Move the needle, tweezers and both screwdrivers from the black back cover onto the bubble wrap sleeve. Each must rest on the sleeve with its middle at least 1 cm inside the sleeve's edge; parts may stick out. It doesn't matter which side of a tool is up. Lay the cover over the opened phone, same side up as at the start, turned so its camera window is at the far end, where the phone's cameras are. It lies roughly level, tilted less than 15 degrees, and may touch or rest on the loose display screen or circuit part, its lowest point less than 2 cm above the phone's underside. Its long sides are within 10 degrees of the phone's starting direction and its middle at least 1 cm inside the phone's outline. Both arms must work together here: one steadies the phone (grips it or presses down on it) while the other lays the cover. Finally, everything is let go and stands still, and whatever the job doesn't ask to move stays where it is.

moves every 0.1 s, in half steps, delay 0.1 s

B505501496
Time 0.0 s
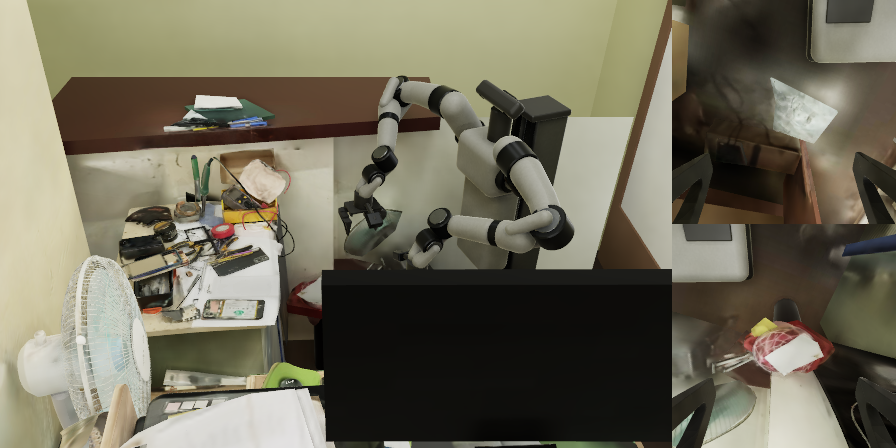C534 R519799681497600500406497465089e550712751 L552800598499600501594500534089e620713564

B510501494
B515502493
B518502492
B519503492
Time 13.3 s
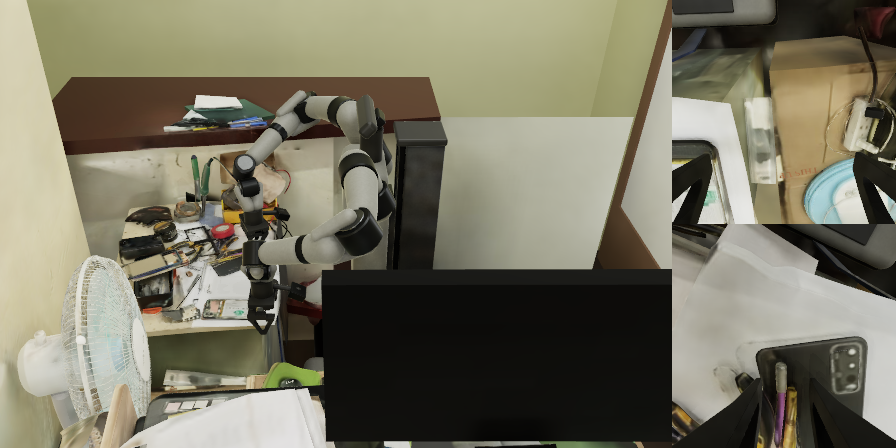C534 R438804667500600500540500408029e477715729 L453796575500600499499499400089e511699539

hold
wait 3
R502504504500502500490
R504508508500504500490
R504514508500502500495
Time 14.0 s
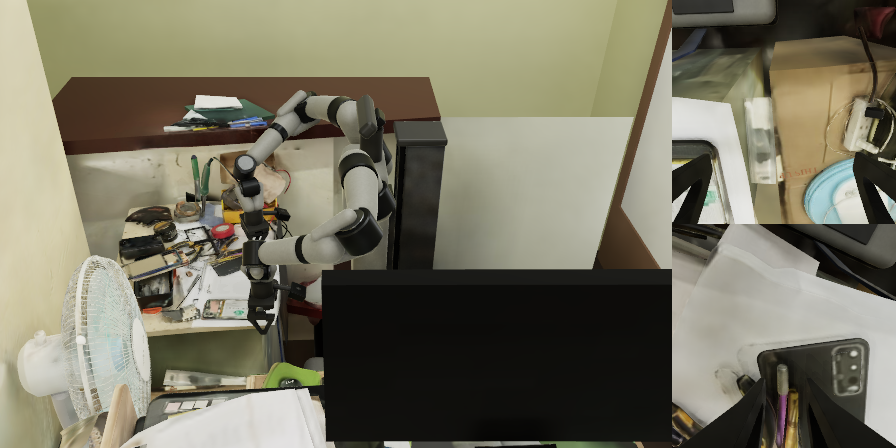C534 R438804667499600500539500408022e478715729 L453796575500600499499499400089e511699539

R502516502
R502512498500500500495
R500510496498500500495
R498506498498500500493
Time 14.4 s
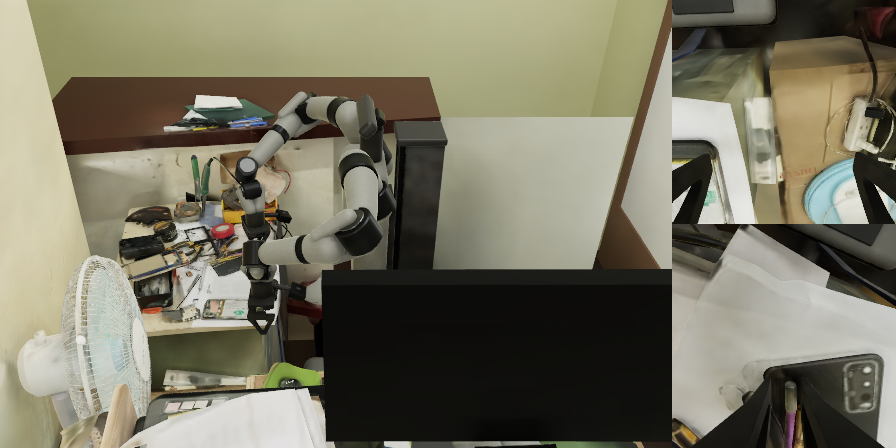C534 R438807669499600502538502408014e478716729 L453796575500600499499499400089e511699539

R498506496
R498502498500500500487
R498502498500500500489
R498502498500500500494
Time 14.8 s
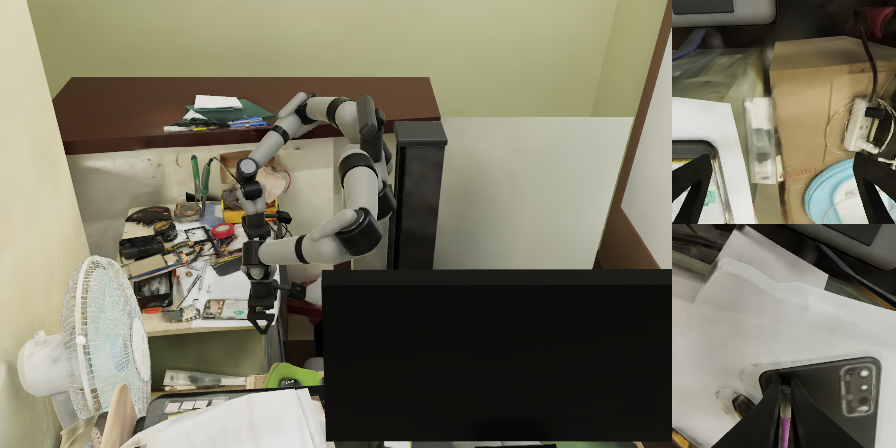C534 R439807668499600501538501408006e478717730 L453796575500600499499499400089e511699539

R498502500500500500494
R498502500500500500494
R498494500
R498486500
R498472500
R496462500
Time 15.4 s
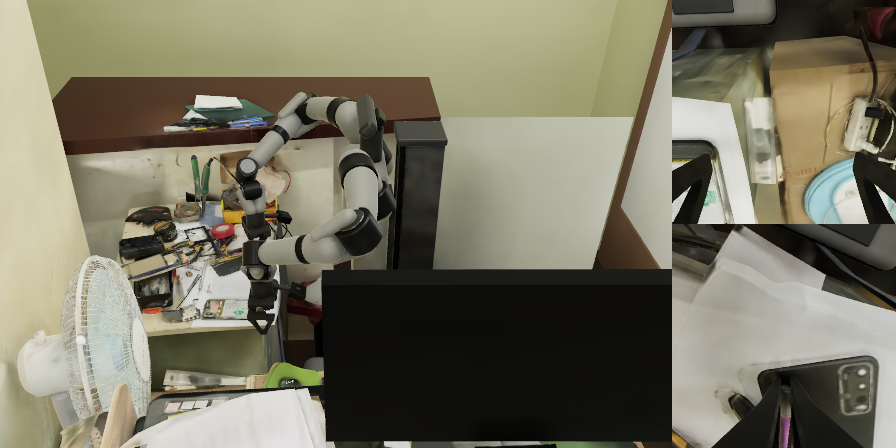C534 R439806668500600500538500407006e478716729 L453796575500600499499499400089e511699539

R496464502
R502472502
R502482504
R502490502
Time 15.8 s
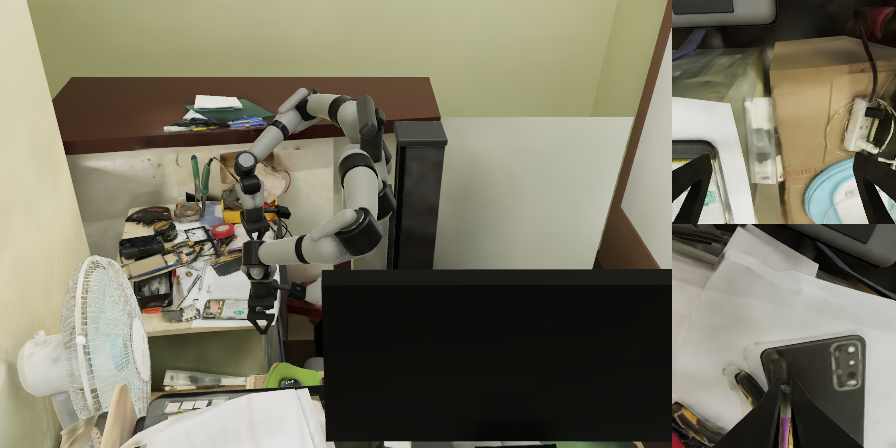C534 R438802668499600500537501407006e479713729 L453796575500600499499499400089e511699539

R502494502
R502494502
R502494502
R504494502
R502494500
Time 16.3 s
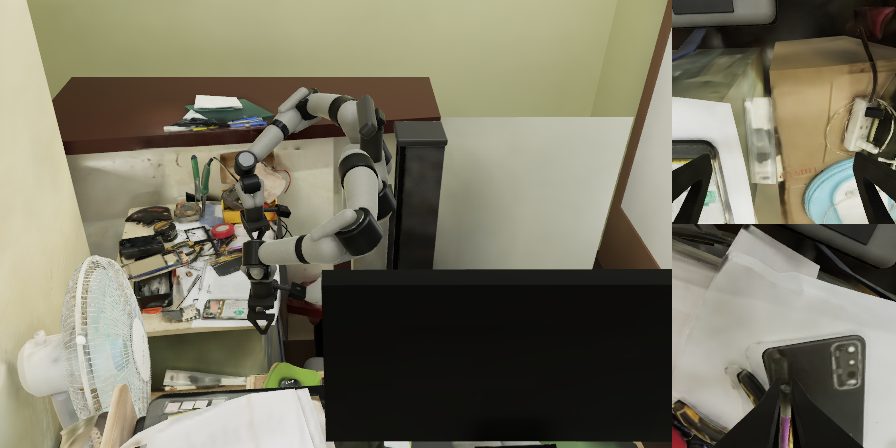C534 R438801668500600501538501407006e479713729 L453796575500600499499499400089e511699539

hold
hold
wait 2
R502500478500504500494
R503500456500508500494
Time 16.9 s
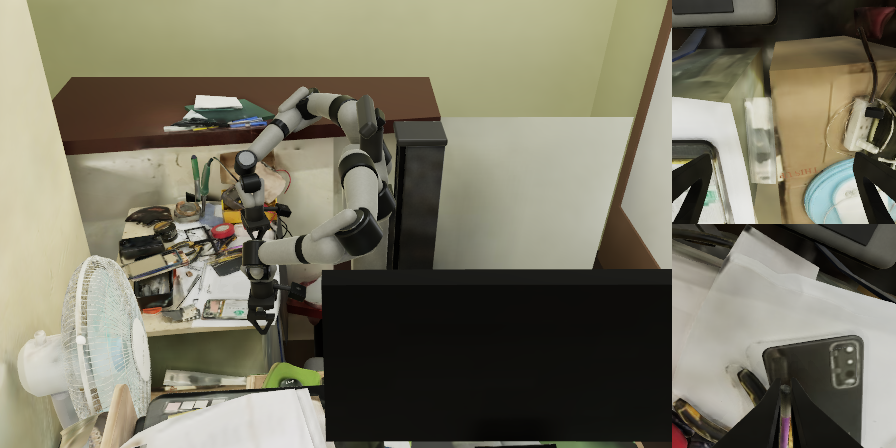C534 R439801668500600501537501407006e478713729 L453796575500600499499499400089e511699539

R503498432498512500494
R508500418498512500494
R506498422498512500494
R506500422498512500494
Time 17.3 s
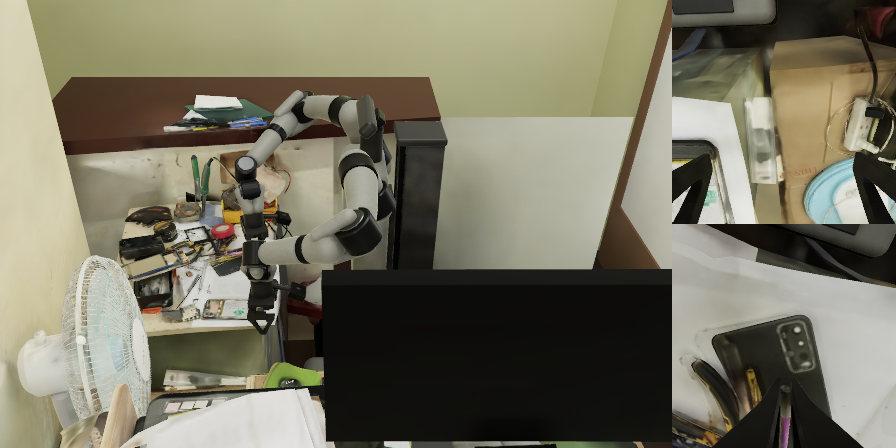C534 R439800655500600501528501404006e474715725 L453796575500600499499499400089e511699539

R506500422500514500494
R510500422500512500494
R509500424498512500494
R510502422498514500494
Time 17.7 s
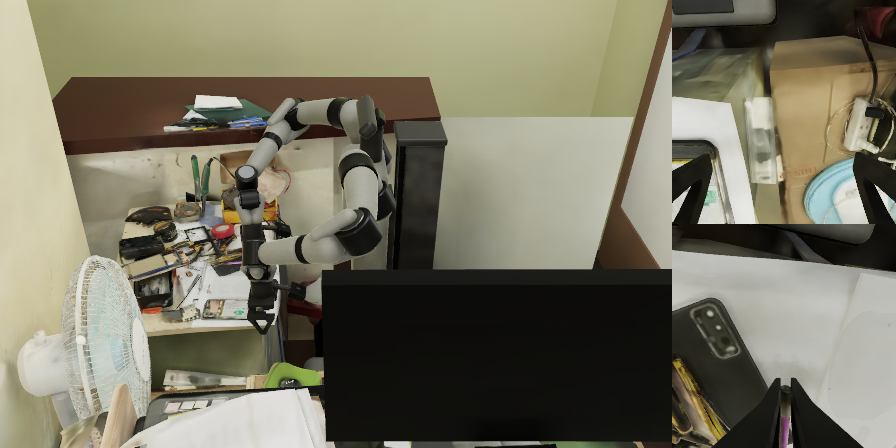C534 R439799641499600501519501402006e468718718 L453796575500600499499499400089e511699539

R512504422500512498494
R511504426500512498494
R507506436500512500494
R505506448500512500494
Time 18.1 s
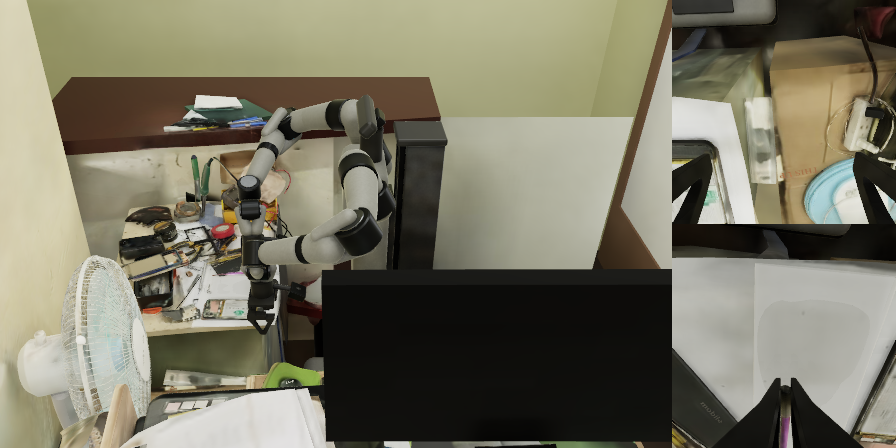C534 R441799628499600501512501401006e463722712 L453796575500600499499499400089e511699539

R505506456500508498494
R503506472500506498494
R500514482
R500520488e494500486
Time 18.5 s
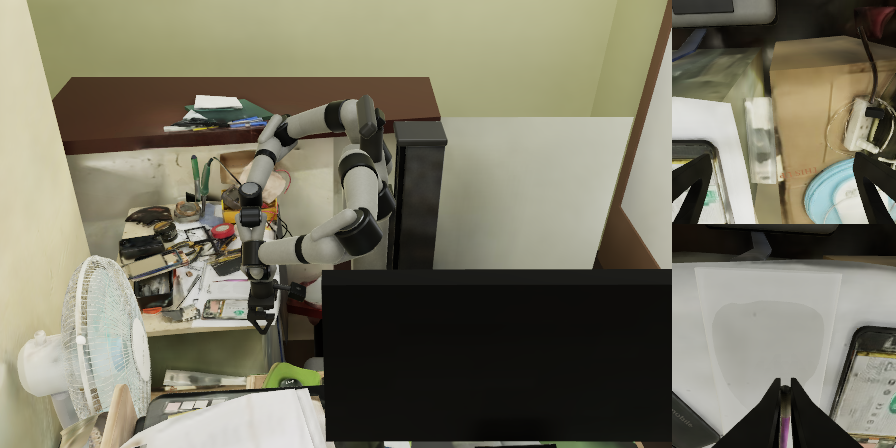C534 R442799621499600501508501400006e460724706 L453796575500600499499499400089e511699539

R500524490e494500486
R498518490498504502494
R494512488
R496508492
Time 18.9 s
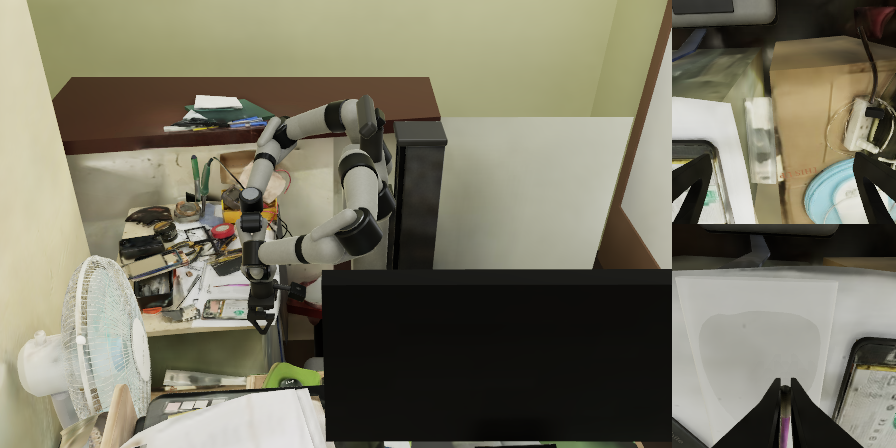C534 R442803620500600501506501400006e459725705 L453796575500600499499499400089e511699539

R500512494
R498514496
R498512496
R498510496
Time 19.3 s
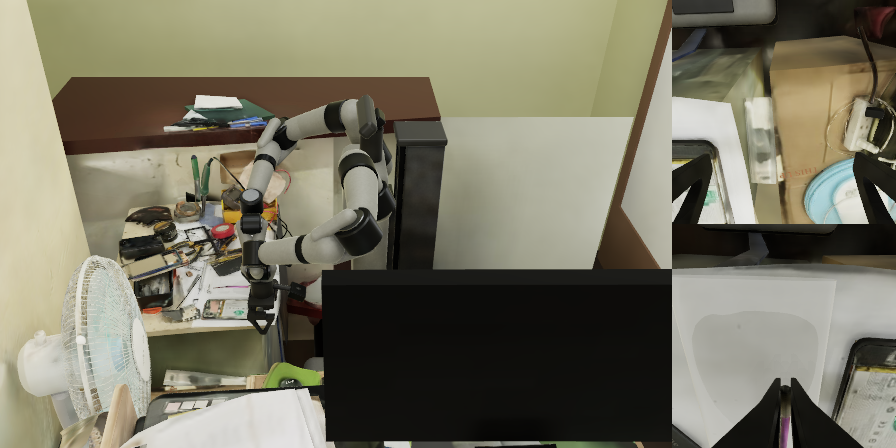C534 R442804619499600501506501400006e459726704 L453796575500600499499499400089e511699539

R498508496500502500514
R498506496500502500512
R498504498500502500510
R498500498
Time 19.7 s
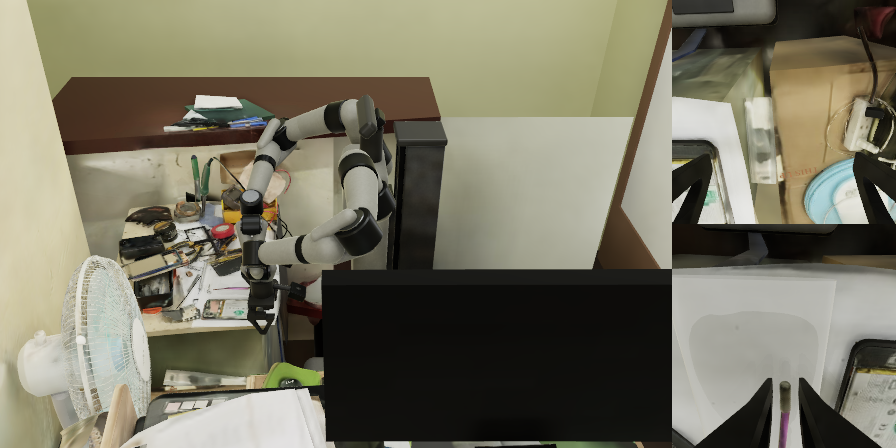C534 R442804619499600501506501400016e459726704 L453796575500600499499499400089e511699539

hold
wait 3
R498486502
R498472508
R491474536500492500500
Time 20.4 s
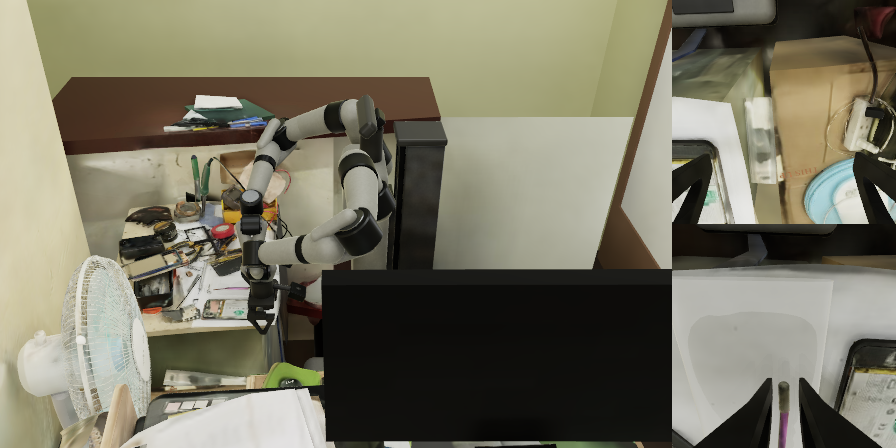C534 R443803619500600501505501400016e460725705 L453796575500600499499499400089e511699539

R483480564500484502500
R483492568500486500500
R483492566500486500507
R483492568498484502507
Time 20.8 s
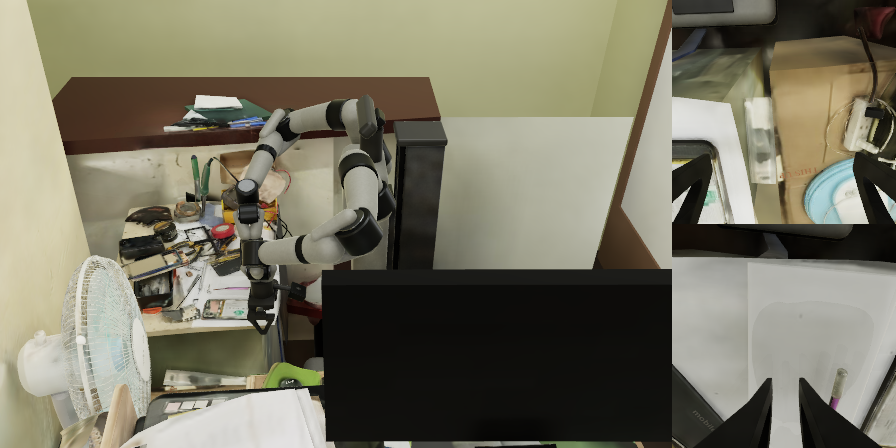C534 R440801630501600502514501401017e463721711 L453796575500600499499499400089e511699539

R480496576500484502505
R485496556500490502500
R485494552498488502500
R483494564498484502500
